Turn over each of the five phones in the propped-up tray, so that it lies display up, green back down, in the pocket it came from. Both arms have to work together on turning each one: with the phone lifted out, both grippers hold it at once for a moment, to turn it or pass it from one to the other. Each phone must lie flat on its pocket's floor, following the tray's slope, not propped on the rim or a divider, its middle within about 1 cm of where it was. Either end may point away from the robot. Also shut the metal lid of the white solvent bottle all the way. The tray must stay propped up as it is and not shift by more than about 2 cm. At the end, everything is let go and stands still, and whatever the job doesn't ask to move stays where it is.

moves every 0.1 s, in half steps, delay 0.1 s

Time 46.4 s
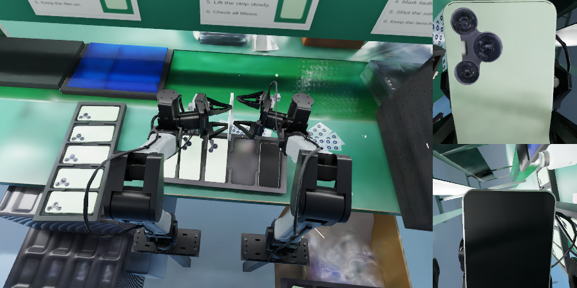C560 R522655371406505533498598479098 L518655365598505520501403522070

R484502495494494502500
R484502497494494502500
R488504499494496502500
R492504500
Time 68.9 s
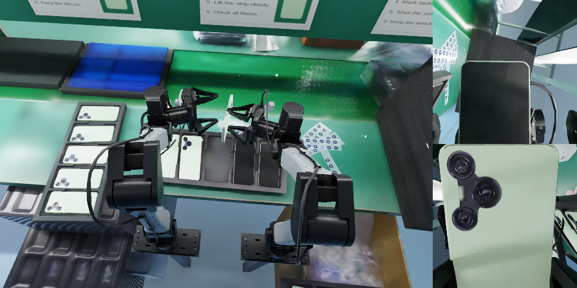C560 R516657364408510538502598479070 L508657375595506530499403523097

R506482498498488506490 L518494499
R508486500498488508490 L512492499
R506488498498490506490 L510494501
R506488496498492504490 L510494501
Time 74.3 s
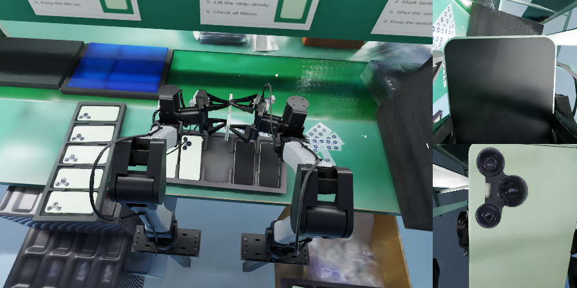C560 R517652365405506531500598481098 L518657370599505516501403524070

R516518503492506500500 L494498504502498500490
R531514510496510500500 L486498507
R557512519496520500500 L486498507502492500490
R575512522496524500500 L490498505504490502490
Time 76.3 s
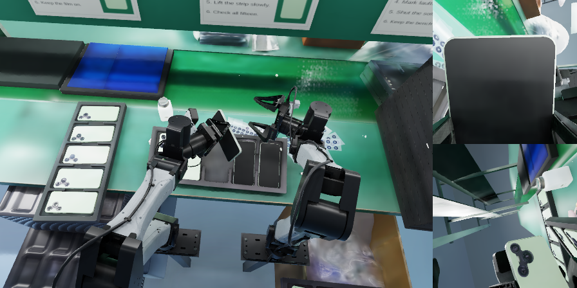C560 R535655370413506549495597478098 L512664358567537565545411504070

L470532498519480559490
L470530500517484559490
L468528502517486559490
L470522504515488559490
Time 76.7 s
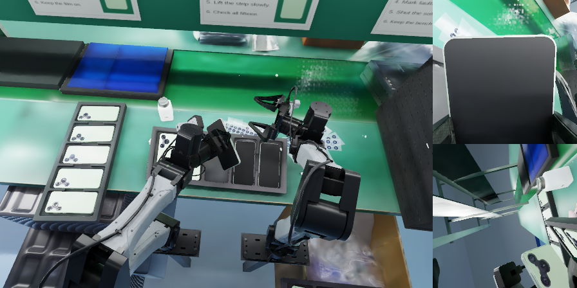C560 R535655370413506549495598478098 L511671353553550569567426502070

L472516505515490559490
L474510509515494559490
L477502515515496557490
L481496519515496557490
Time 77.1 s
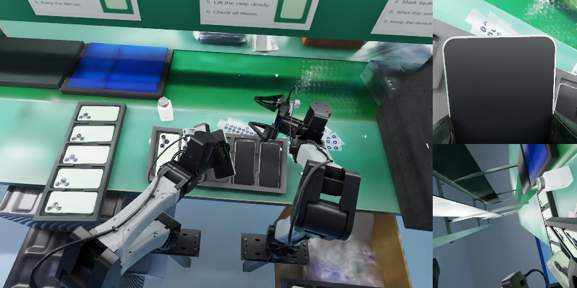C560 R535655370413506549495598478098 L509678349538562568586449499070

L483492521515498557490
L485492523513500557490
L483492523513500555490
L487498525510498546490
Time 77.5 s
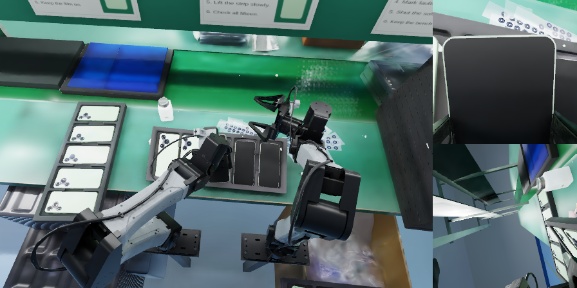C560 R535655370413506549495598478098 L508683348522571567597475495070

L487502525508496536490
L489496523507496526490
L495494526505494518490
L502490530505494514490
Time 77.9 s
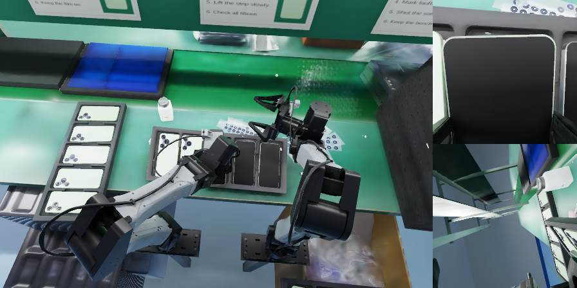C560 R535655370413506549495598478098 L507687348512575565599491493070

L504492530503494514490
L501492528505494512490
L501490528505496512490
L503490528505496512490
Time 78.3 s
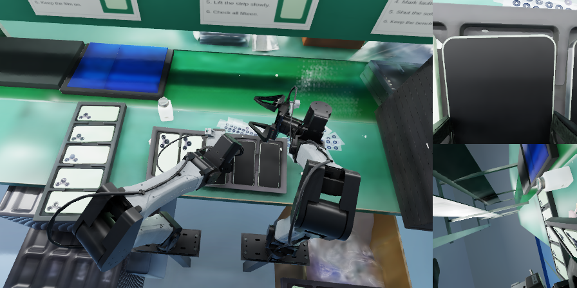C560 R535655370413506549495598478098 L508689349509578563600495493070

L504490530505496510490
L501488528506494508490
L499484524508494508490
L499480524508494506490
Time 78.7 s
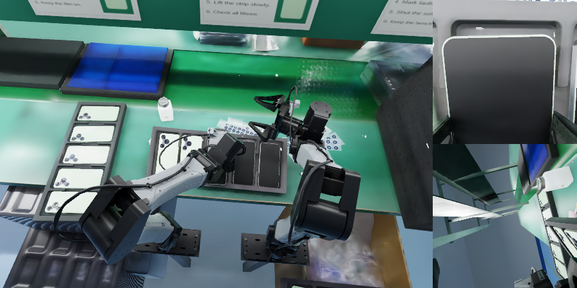C560 R535655370413506549495598478098 L508691350507579561600497493070

L499478524510494505490
L499478524510494505490
L497480522508494506490
L497482518508496504490
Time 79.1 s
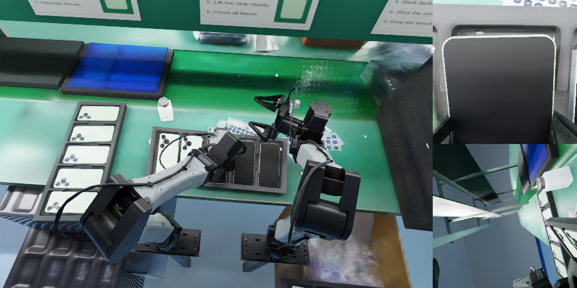C560 R535655370413506549495598478098 L508690351506578562600498493070

L497490512504496504490
L496496506
L498498504
hold
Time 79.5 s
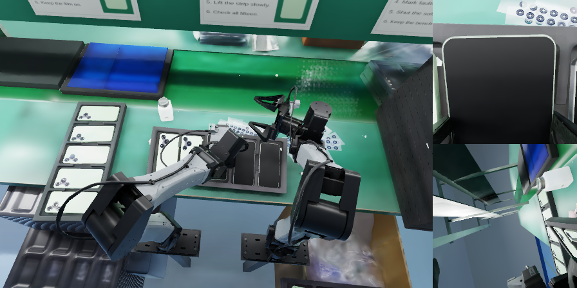C560 R535655370413506549495598478098 L508688353503577564600500495070

hold
hold
L504510500496502502490
L508518500494504504490
L508522500494504506490
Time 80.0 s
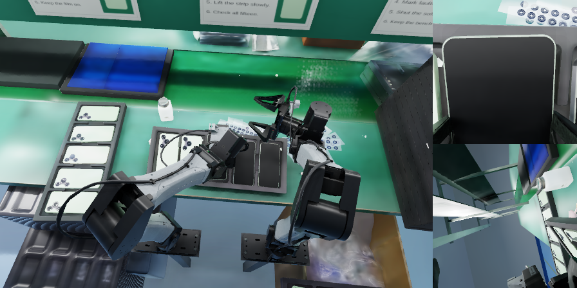C560 R535655370413506549495598478098 L508689354502577563600501495070

L508516498496504504490
L508512500496502502490
L506510500496502502490
L506512500
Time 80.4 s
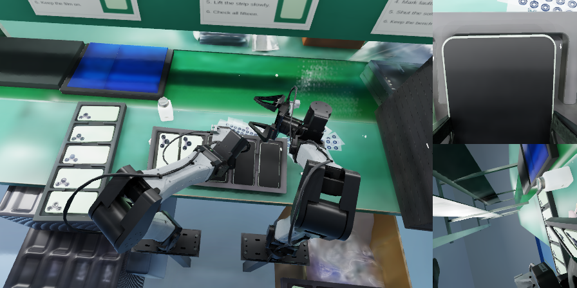C560 R535655370413506549495598478098 L508692353500579561600504494070

L504514498496502502490
L504512498
L504512500496502502490
L504506500
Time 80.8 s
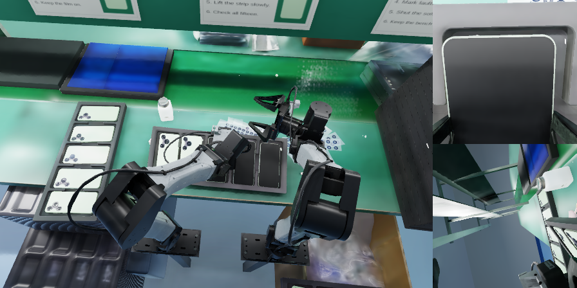C560 R535655370413506549495598478098 L508694353499580559600506494070

L504504500
L504502500
L504502498
L504502498
L504502498
L504502498
L504502498
L504502498
L504502498
L504502498
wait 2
L502502498500500498514
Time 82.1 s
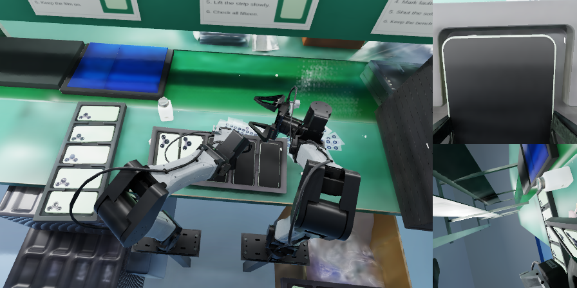C560 R535655370413506549495598478098 L509694354498581559600507494070

L502502498500500498509
L500502500500500500505
hold
hold
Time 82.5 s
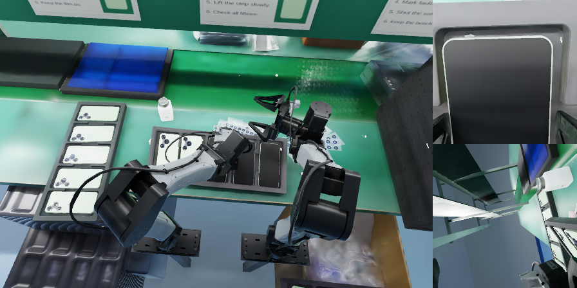C560 R535655370413506549495598478098 L509694353499581559600506493079

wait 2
L498498498500500498500
L498492498502500498500
L498482498506500494500
L500470498508500492500
L500460498511500489500
L498460496511500489500
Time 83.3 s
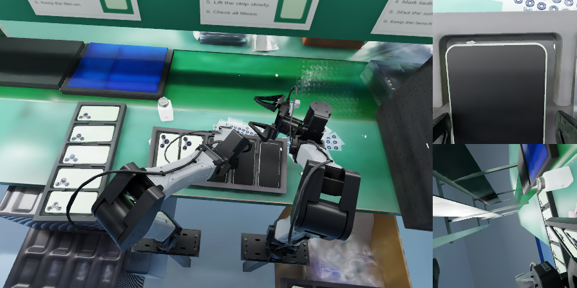C560 R535655370413506549495598478098 L510692354501579561600503493079

L490468493508508492500
L481478489504514494500
L453490482502518496500
L425502478502518498500
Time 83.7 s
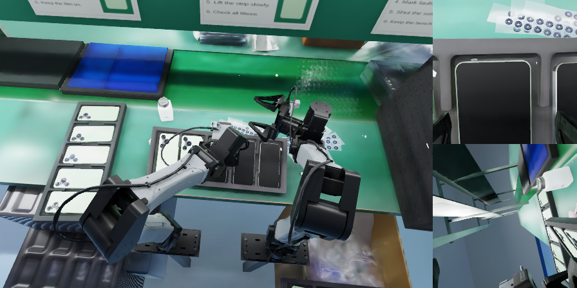C560 R535655370413506549495598478098 L510685354509575565599497490079

L437508479500516500500
L441508477504512502500
L433514478504508502500
L435516477504506502500
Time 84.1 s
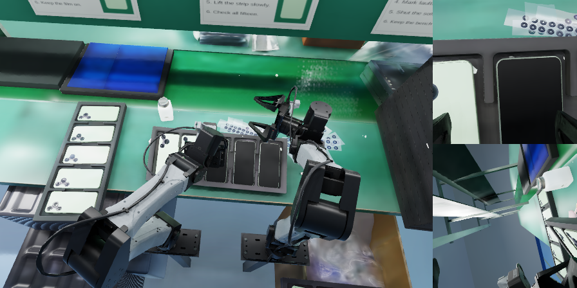C560 R535655370413506549495598478098 L499683352513572568599495486079

L433514480508502502500
L429518478508500504500
L435518479506500504500
L435518481508498506500
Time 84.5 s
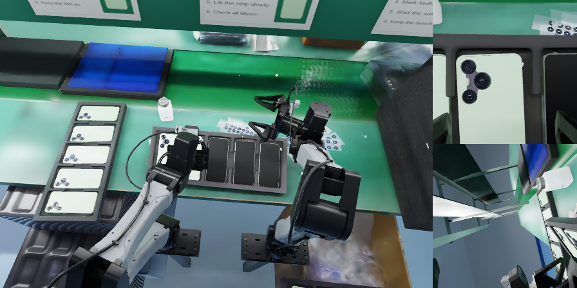C560 R535655370413506549495598478098 L486681351511567574599495490079

L429522480508498508500
L445524481504500508500
L453524482503502510500
L457526484501504510500
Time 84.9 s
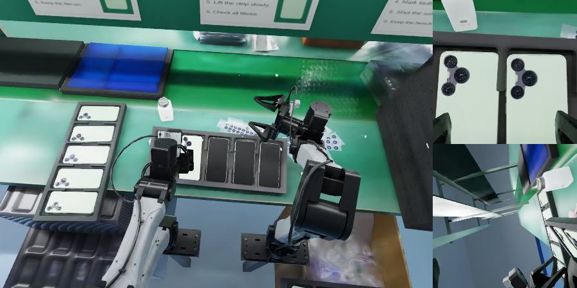C560 R535655370413506549495598478098 L474680350505561579600498496079

L455530484499502510500
L469528488497510510500
L481530491495516510500
L494538496488516507500
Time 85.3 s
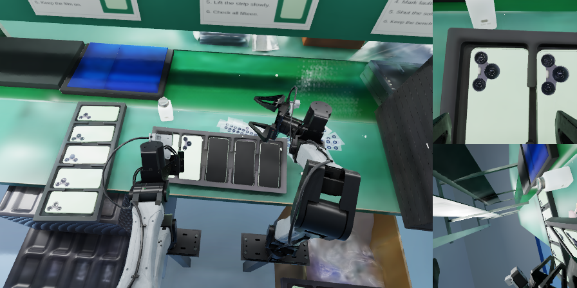C560 R535655370413506549495598478098 L466681349500560580600503498079

L502544498480514501500
L504544498478510497500
L502528502484506497500
L500514506490504497500
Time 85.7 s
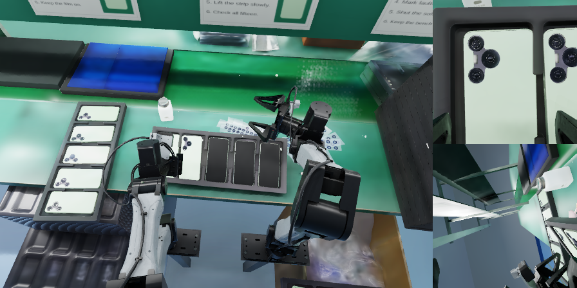C560 R535655370413506549495598478098 L466688349503568573600504492079

L499506510490502499500
L499506510490502499500
L498502508
hold
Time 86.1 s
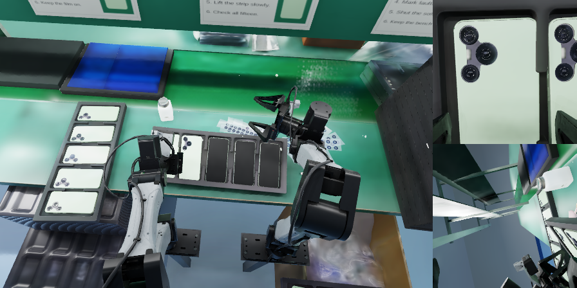C560 R535655370413506549495598478098 L466691350505574567600502491079

L498494502
L498492502
L498492502
L498494500
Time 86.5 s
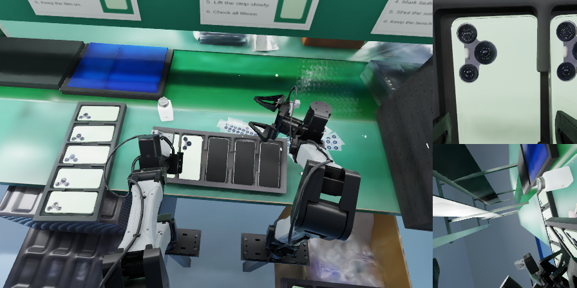C560 R535655370413506549495598478098 L466691351505574567600502491079

L500498498
hold
hold
hold
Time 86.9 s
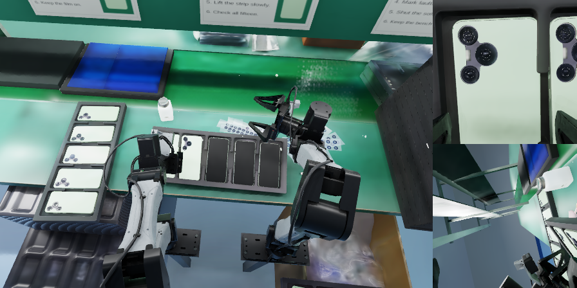C560 R535655370413506549495598478098 L466691351505574567600502490079

hold
hold
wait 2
L496508504494498498500
L492514506490498499500
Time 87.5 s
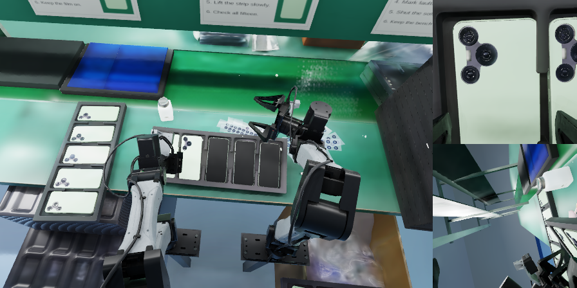C560 R535655370413506549495598478098 L466690351505574567600502490079

L492514506490498499500
L496518502490498499500
L498518502492500498500
L500520502490500499500
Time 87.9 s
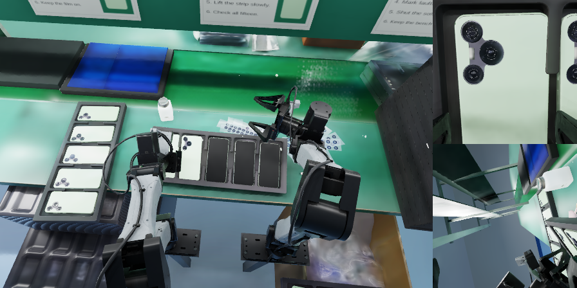C560 R535655370413506549495598478098 L465693351505577563600501491079

L500518502490500499500
L500512502494500498500
L500510502
L500508500
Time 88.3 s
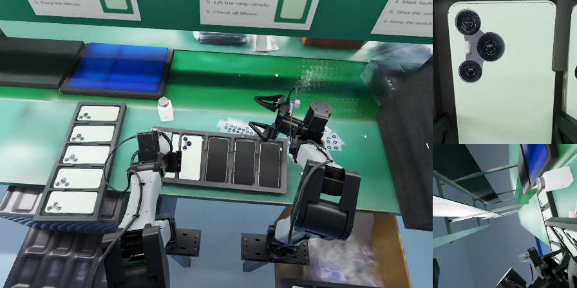C560 R535655370413506549495598478098 L465695351505580560600500492079

L500508500
L500506502
L502508502
L502506502
L502504500
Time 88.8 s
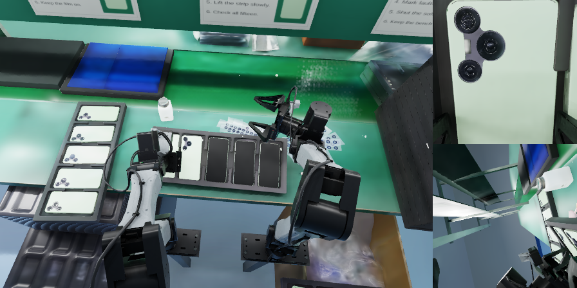C560 R535655370413506549495598478098 L464695351506580560600499492079

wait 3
L502504498
hold
L500504498
L500504498
L500504498
hold
L500496498502500500500
L502490500506500502500
L504478492516500503500
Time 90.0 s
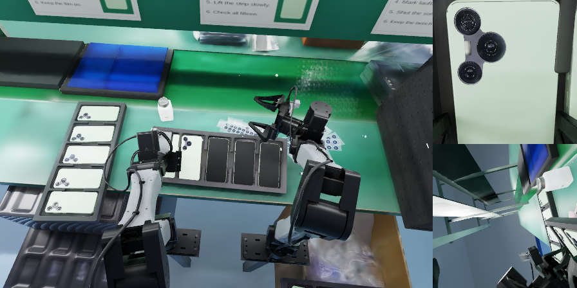C560 R535655370413506549495598478098 L464695352506580560600499492079

L503468484526500507500
L503472478526500507500
L503480480522500507500
L501500490506498504500
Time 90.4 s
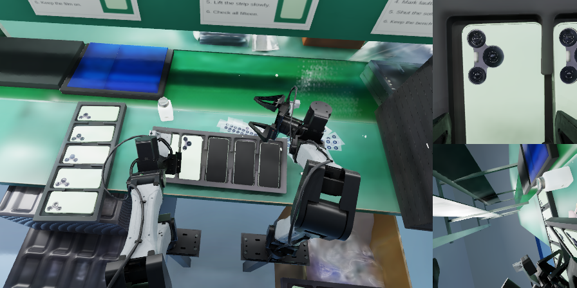C560 R535655370413506549495598478098 L465689350504570571600503492079

L500512498494498502500
L496520504488498501500
L494516508486498501500
L495500510494498500500
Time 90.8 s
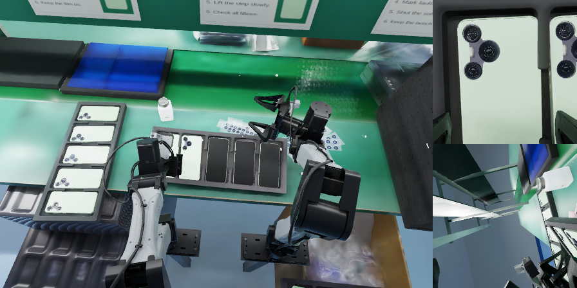C560 R535655370413506549495598478098 L465691349504572569600503491079

L495486512
L495480510
L495480510
L495480510
L495480510
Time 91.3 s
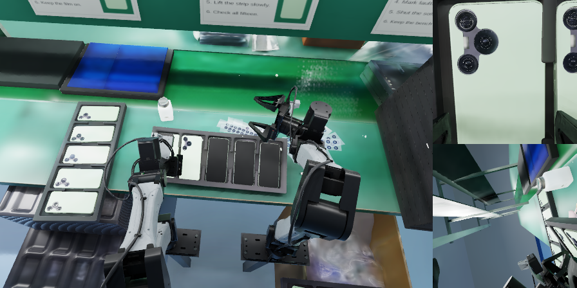C560 R535655370413506549495598478098 L465693350505574567600502491079

L494486508
L496494504
hold
hold
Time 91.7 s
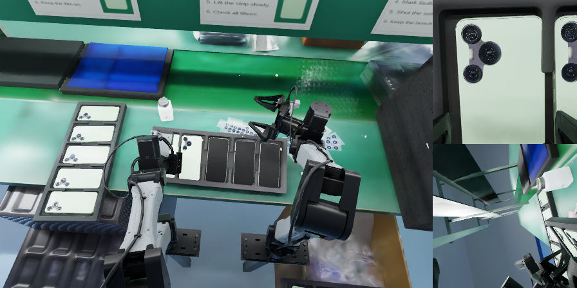C560 R535655370413506549495598478098 L465691351504573568600503491079

hold
hold
hold
L498504502494500494500
L496510504489502491500
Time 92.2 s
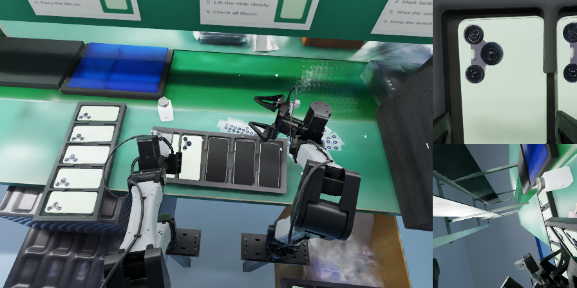C560 R535655370413506549495598478098 L465691351504573568600503492079

L500516504487504491500
L506522498487504491500
L508520496490506493500
L506518496490504495500
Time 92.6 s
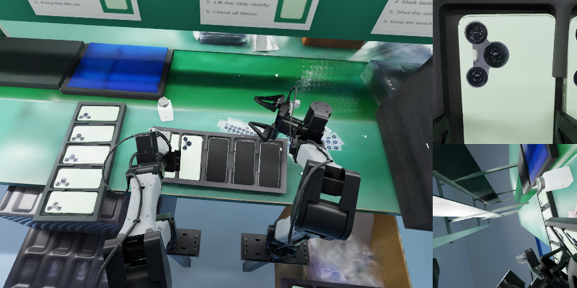C560 R535655370413506549495598478098 L464693352506577564600499492079

L506514496492504494500
L506512496494504496500
L506508496496504496500
L506506496
